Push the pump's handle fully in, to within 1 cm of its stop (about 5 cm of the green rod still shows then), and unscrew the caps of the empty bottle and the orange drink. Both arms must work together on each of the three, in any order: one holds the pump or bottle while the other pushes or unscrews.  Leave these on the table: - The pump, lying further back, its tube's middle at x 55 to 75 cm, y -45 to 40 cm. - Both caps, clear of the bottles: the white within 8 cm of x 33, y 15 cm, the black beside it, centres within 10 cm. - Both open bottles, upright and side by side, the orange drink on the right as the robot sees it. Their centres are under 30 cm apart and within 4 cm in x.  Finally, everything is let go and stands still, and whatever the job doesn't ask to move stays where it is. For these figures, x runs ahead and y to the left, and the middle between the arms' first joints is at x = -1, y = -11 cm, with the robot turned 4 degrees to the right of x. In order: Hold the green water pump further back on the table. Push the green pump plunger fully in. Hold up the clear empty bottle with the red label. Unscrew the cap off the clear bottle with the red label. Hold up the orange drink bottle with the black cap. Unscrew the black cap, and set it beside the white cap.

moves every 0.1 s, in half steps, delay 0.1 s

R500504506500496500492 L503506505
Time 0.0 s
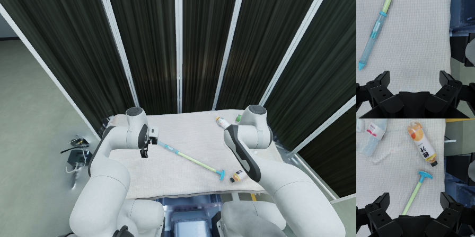C551 R581703362500600501496501400085e576621242 L454708362500600498498498400085e451621246

R502506513500490500492 L506510508500502500500
R503516528500482500486 L513524519500506500492
R504520539500474500492 L519532525500510500492
R504526552500468500487 L522542535500512500492
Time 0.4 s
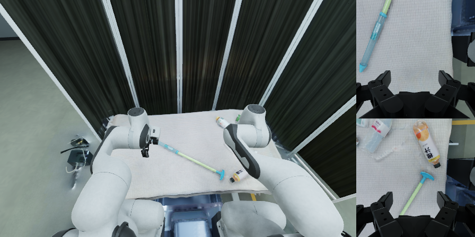C551 R581705366500600502506502400071e577620246 L455711365499600498495498400080e451619249

R506526557498464499493 L525544538501512498500
R507528559498462499487 L526546541501512498494
R505528559500462500492 L525544538500512500500
R504528558500462500486 L525544538500512500493
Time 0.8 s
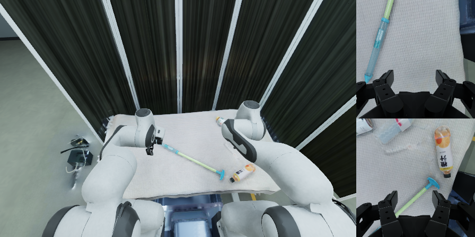C551 R581711377500600501533501406056e580615261 L460720372499600498486498401071e451616261

R506528557500462500492 L525544538501512498500
R505528559500462500486 L524544540501512498494
R505528559500462500492 L527544539500512500500
R504528558498462499487 L526544541500512500494
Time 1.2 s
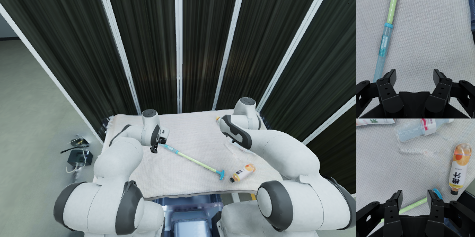C551 R582717389500600501559501420040e581613275 L465729380500600499477499403064e452613274

R505528561498462499493 L524546540500512500500
R505528559500462500487 L523546539501512498500
R504528558500462500492 L525546538502512501500
R504528556499462502486 L527544539502512501500
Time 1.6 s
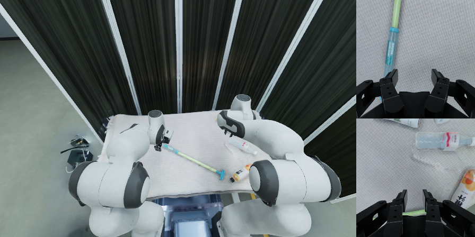C551 R583723401500600501580500440024e579614290 L470739387500600499468499405058e454614289

R504528558499464502492 L525546538500512500500
R505528559500464500487 L523546539501512498500
R504528556500464500493 L523544539500512500500
R500518536500478500493 L517526525500508500500
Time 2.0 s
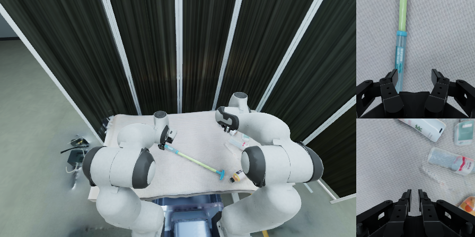C551 R584729412500600500594500465011e578617303 L475749395500600500459500409058e457616301

R503514528499482502492 L514520520500506500500
R504510527500480500494 L511520518500506500500
R504516533500482500500 L512528521500506500500
R500516525498486499500 L511522518
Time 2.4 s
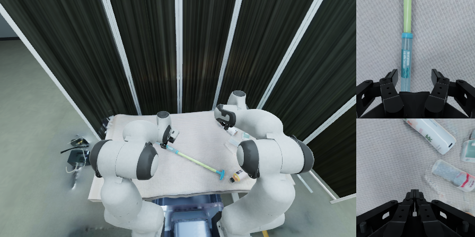C551 R584732419500600501598500480001e577619310 L478754399500600499455499411058e458618308

R500508519499488502500 L508512513500504500500
R501504515499490502500 L507510511
R502508513500490500499 L507512511500504500500
R500510513498490499499 L505514510
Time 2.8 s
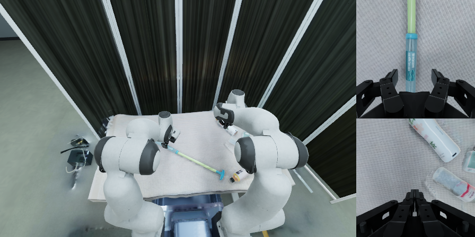C551 R584734423500600500599500489001e577621314 L480756401500600499452499412058e459620312

R502508513500492500499 L505510510502504501500
R504504512500494500499 L505510510
R501506509500494500499 L506510508
R497504508 L503506503
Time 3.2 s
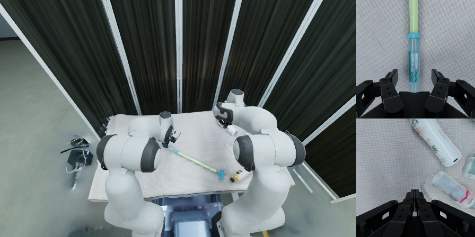C551 R585735425500600500600500495001e576623316 L481758403500600500451500413058e459621315

R501504504 L503502503
hold
hold
hold
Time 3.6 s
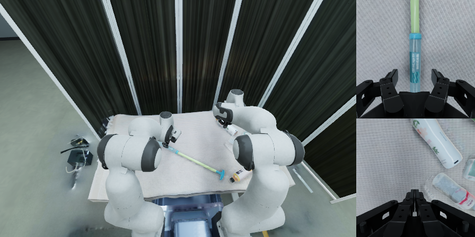C551 R585736425500600500600500495001e576623317 L481759403500600500451500413058e460622316

hold
L497516501498500499495
L497532501498500499495
L494552504500500500495
L496562507
L496556505
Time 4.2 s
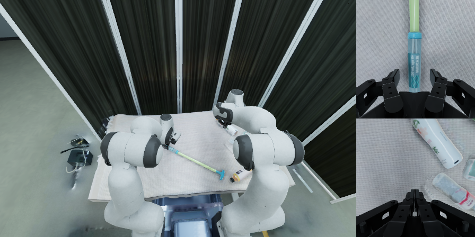C551 R585736425500600500600500496001e576623317 L481766403500600499451499413052e460624320

L499546504
L499528504
L499520502
L499512502500498500460
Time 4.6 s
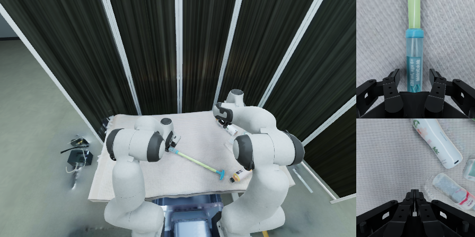C551 R585736425500600500600500496001e576623317 L480775404500600499451499413052e461629327

L499506502500498500460
L499502504501500498460
L499500502501500498462
L500500500500500500471
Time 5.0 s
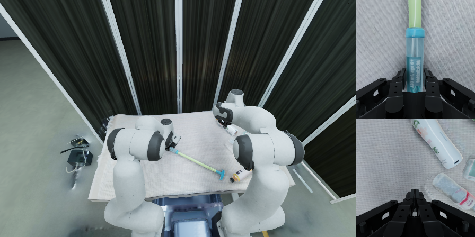C551 R585736425500600500600500496001e576623317 L480776404500600499451499413029e461629328

L500500500500500500472
R500502500 L500494500500500500472
R500504500 L499486502
R500506500 L492472510500496500490
R498508499 L485462518500492500490
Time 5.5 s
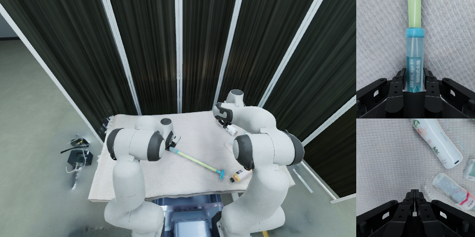C551 R585736425500600500600500496001e576623318 L480775404500600500452500412028e461629327

R498506499 L475458531500486500490
L468462538500480500490
L465464547500478500490
R500500500 L464466549498478499490
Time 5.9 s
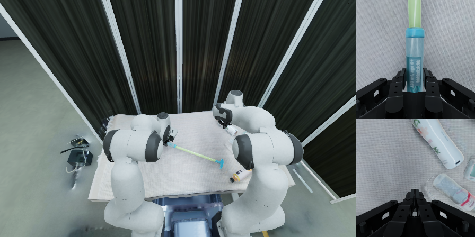C551 R584737425500600500600500496001e576624318 L474767411500600500463500407028e459627325

R500512500 L464468549498478499490
R500522500 L464470551500478500490
R500542500 L464472549500478500490
R500550500 L468472544498480499490
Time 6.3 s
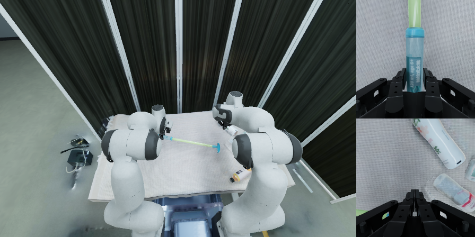C551 R584739425500600500600500495001e576624319 L467761421500600500477500403028e458628327

R500536500 L482482530498488499490
R500528500 L489488521500492500490
R500526500 L491492514500492500490
R500534500 L488490517500492500490
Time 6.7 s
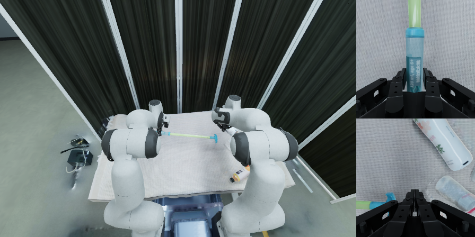C551 R584748425500600500600500495001e576626323 L462757428500600500488500401028e457630329

R501530503 L491490514500494500490
R499514502 L497494509
R500508500 L496496505500498500490
R500512500 L496496505498496499490
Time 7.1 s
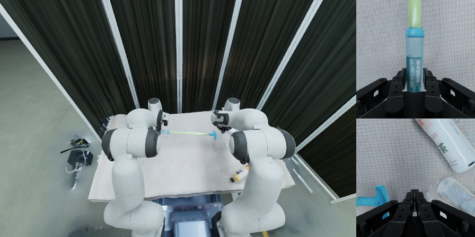C551 R584753425500600500600500495001e576628325 L461756430500600500492500400028e457630330

R500518500 L496496505
R500518500 L498496506
R500514500 L496496505
R500508500 L497498501
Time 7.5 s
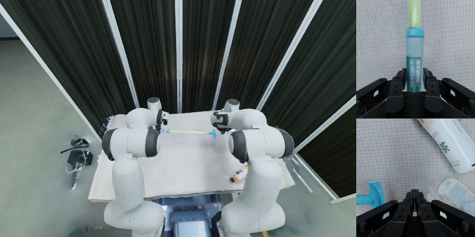C551 R584756425500600500600500495001e576629327 L460755431500600499493499400028e456630330

R500506500
hold
hold
hold
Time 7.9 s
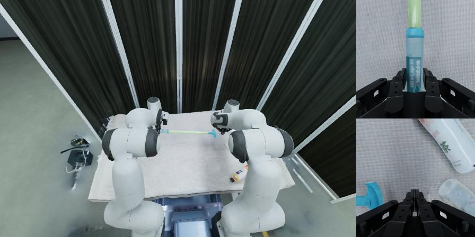C551 R584757425500600500600500495001e576629327 L460755431500600499493499400028e456631330

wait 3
R494502500
R487502500
R475502498
R467502497
R448502499
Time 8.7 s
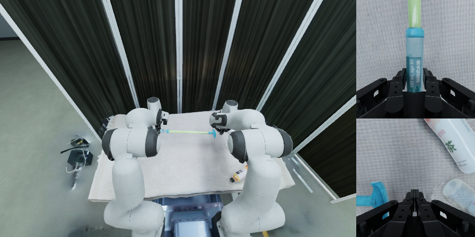C551 R581758425500600500600500496001e575629327 L460755431500600499493499400028e456631330

R435502499
R441500501
R442500502
R437500504
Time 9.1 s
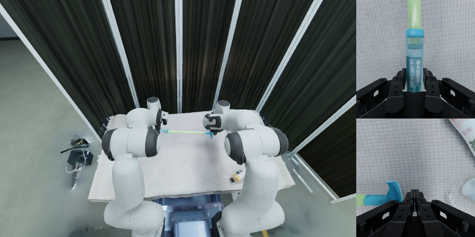C551 R570758425500600500600500496001e572629327 L459755431500600499493499400028e456631330

R429500503
R427500503
R434500503
R434500503
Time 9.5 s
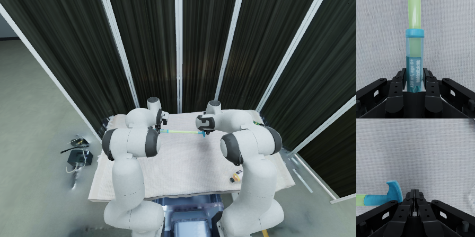C551 R556758426500600501600500496001e568630327 L460755431500600499493499400028e456630330

R432500502
R432500502
R431502504
R429502503
